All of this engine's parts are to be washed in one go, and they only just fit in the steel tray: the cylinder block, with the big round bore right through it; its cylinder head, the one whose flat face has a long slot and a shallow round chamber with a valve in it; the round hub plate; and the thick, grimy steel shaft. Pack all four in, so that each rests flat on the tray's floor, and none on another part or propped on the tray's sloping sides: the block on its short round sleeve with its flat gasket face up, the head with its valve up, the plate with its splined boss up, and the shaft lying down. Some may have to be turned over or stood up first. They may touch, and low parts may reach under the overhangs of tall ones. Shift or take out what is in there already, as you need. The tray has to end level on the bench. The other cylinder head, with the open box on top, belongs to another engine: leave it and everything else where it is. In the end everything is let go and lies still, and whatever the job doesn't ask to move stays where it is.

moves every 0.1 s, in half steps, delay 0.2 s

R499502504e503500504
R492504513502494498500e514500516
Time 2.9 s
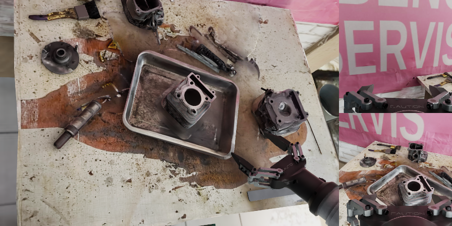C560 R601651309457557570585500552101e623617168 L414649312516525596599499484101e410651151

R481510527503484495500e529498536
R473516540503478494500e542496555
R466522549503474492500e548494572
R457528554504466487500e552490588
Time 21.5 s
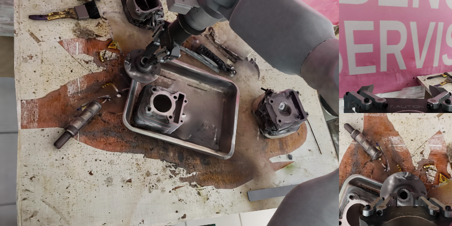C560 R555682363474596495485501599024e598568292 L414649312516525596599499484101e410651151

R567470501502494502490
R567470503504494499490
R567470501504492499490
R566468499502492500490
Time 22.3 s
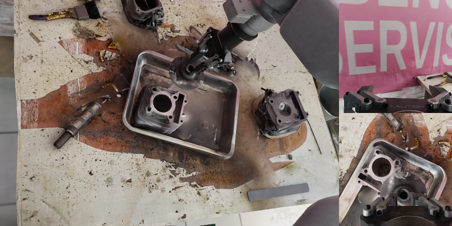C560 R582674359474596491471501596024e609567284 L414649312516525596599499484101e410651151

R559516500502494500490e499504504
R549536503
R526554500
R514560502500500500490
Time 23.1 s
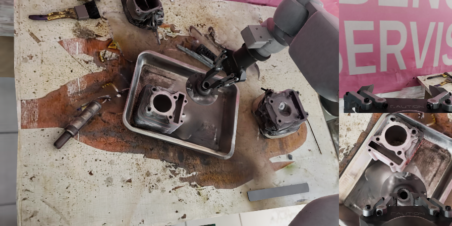C560 R597687357474596490465501594024e611574286 L414649312516525596599499484101e410651151

R499520506
R499512510
R499510510
R499510508
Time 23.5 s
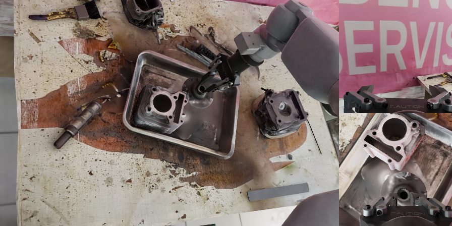C560 R597694357474596490466501594024e610577288 L414649312516525596599499484101e410651151

R499506508
R499502508
R499502510e508512497
R497502510e508512497
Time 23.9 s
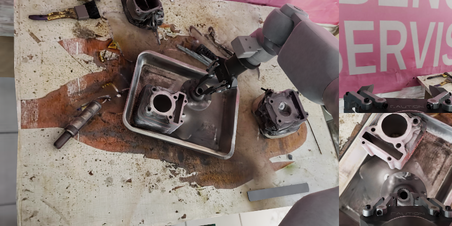C560 R597697357475596490466501594024e610578288 L414649312516525596599499484101e410651151

R499502508
R501500508
R501496510
R501494510
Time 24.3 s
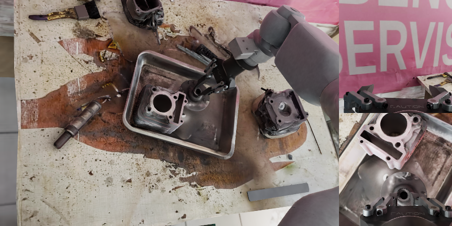C560 R597699357475596490465501594024e610580289 L414649312516525596599499484101e410651151

R501492510
R499492508
R499492508
R501494506
R501496504
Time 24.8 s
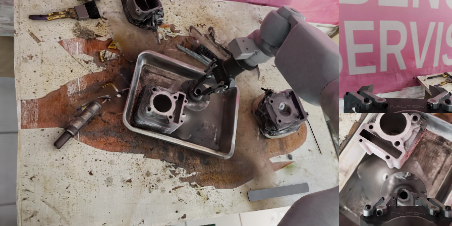C560 R597699357475596490465500594024e610581289 L414649312516525596599499484101e410651151

hold
hold
hold
hold
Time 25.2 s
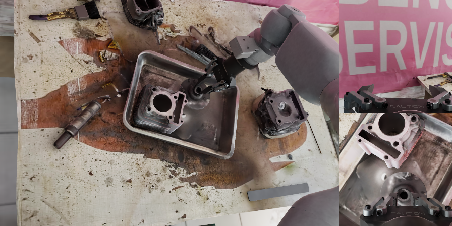C560 R597698358475596491465500594024e610581289 L414649312516525596599499484101e410651151

R498514502500504500490
R495528505500508500490
R486534502498508498490
R476530503498506498490
R465518507
R460510505
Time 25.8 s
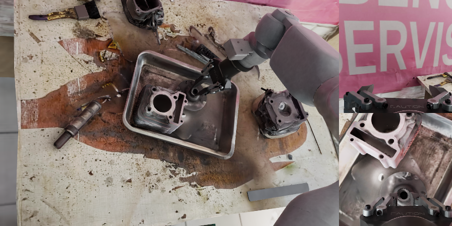C560 R596703359475596492470500595024e609582290 L414649312516525596599499484101e410651151

R456504506
R456504504
R456504504
R454504502
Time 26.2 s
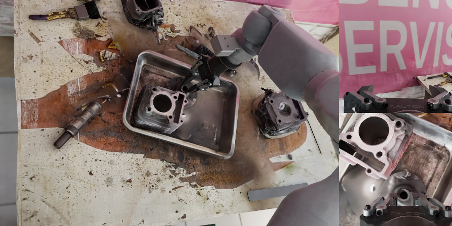C560 R588704361475597492471500596024e606583293 L414649312516525596599499484101e410651151

R456502504
R464502503
R472504500
R478504499
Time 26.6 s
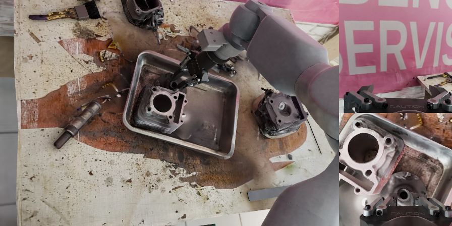C560 R580704362475597492471500596024e603582294 L414649312516525596599499484101e410651151

R478504499
R480504499
R484504498
R490504497
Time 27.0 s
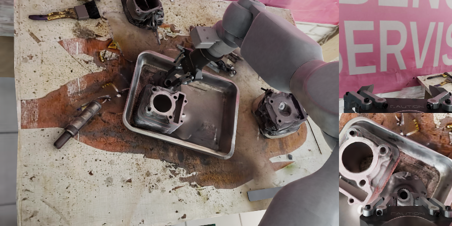C560 R577705363475597492471500596024e601582295 L414649312516525596599499484101e410651151

R490504497
R488504498
R484504498
R486504498
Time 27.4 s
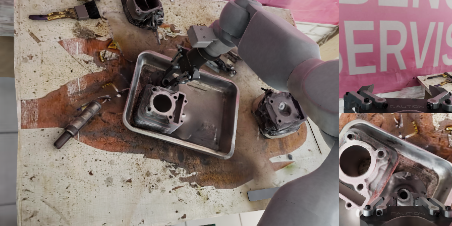C560 R575705363475597492471500596024e601582296 L414649312516525596599499484101e410651151

R492504497
R495502497
R495502497
R495502497
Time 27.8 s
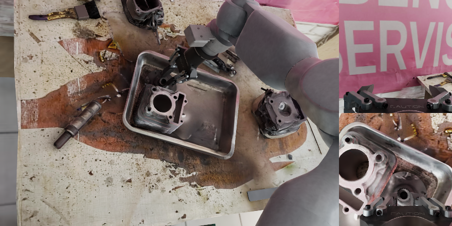C560 R573705363475596492471500596024e600582296 L414649312516525596599499484101e410651151

R498502498
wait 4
R500500500500502500514
R500500500500502500512
R500500498500500500510
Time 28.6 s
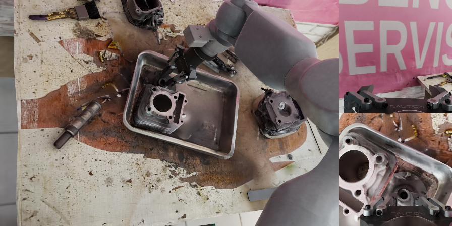C560 R573705363475596492471501596024e600582296 L414649312516525596599499484101e410651151

R501502496
hold
hold
hold
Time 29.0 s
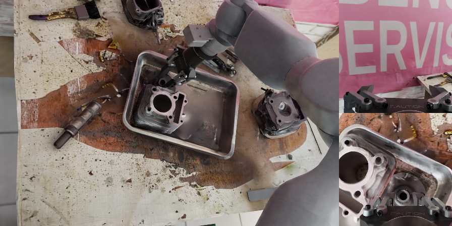C560 R573705363475596492471500596035e600581296 L414649312516525596599499484101e410651151

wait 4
R502478502
R504456501
R487434496502496502500
R471424482500494502500
R458430475500490500500
R456440474500488500500
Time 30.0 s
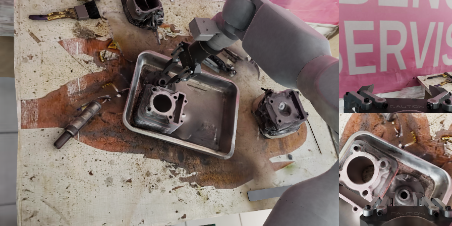C560 R572695362475596492470500595035e602576294 L414649312516525596599499484101e410651151

R449460465498486500500
R444474463500482500500
R438492460500478500505
R438502462500478502505
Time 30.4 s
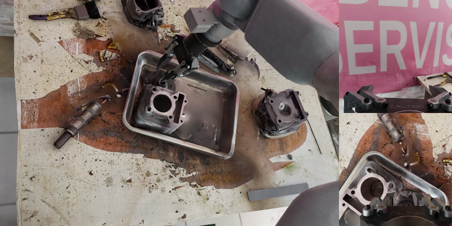C560 R563685356476596490462500592035e602568290 L414649312516525596599499484101e410651151

R438512460498478502500
R440516462500478500500
R438518460500476500500
R440520458498476500500
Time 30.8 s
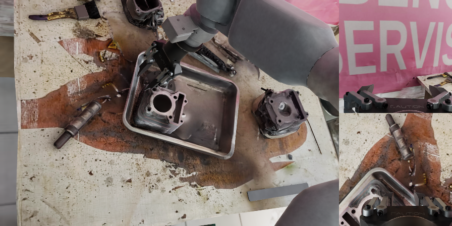C560 R552686349477596487449500586039e599565291 L414649312516525596599499484101e410651151

R442522459498478500500
R442522459498478500500
R442522459500478500500
R442520461500478500500
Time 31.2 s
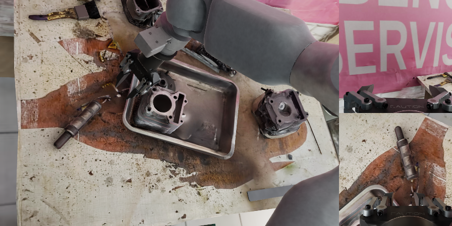C560 R540690342480596483436500577039e594565293 L414649312516525596599499484101e410651151

R464512473498486500500
R471510478498488500505
R469512480500488500505
R465512477500488502500
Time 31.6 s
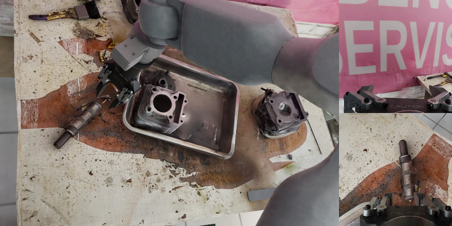C560 R531693336482596481427500568040e589565296 L414649312516525596599499484101e410651151

R475510481498490500500
R480508485498492500500
R480506489500494500500
R485506490500494500500
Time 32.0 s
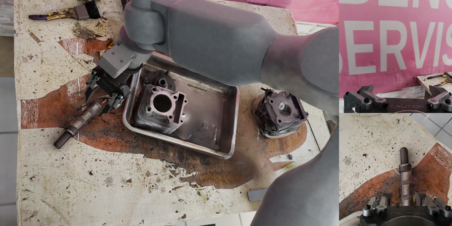C560 R526695332483596479422500563044e586565297 L414649312516525596599499484101e410651151

R486504490
R489504491500496500500
R489504493
R489504491498496500500
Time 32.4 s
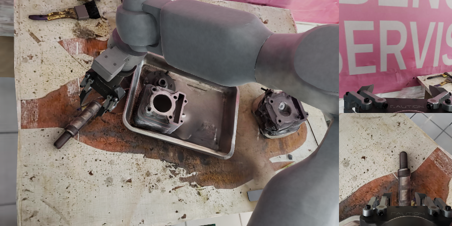C560 R524696331484596479420500560044e584565298 L414649312516525596599499484101e410651151

R489504491498494500500
R491502495
R494500501
hold
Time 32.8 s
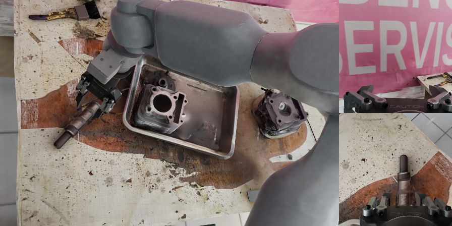C560 R522696329484596478419500558044e583566299 L414649312516525596599499484101e410651151

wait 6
R500518498500502500500
R499534496
R501540494
R500536498500502500500
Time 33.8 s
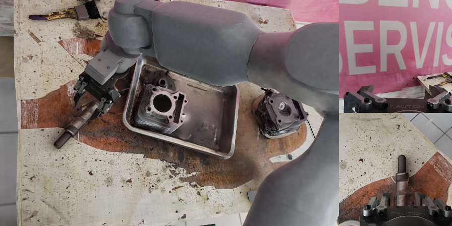C560 R521698329484596478419499558044e582567299 L414649312516525596599499484101e410651151

R500522500
R502518500
R500520500
R502522498
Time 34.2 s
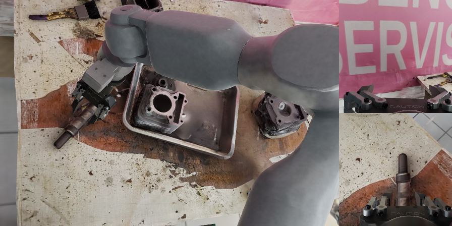C560 R521704328483596478419499559044e581570301 L414649312516525596599499484101e410651151

R504514499
R502510502
R500510502
R502512500
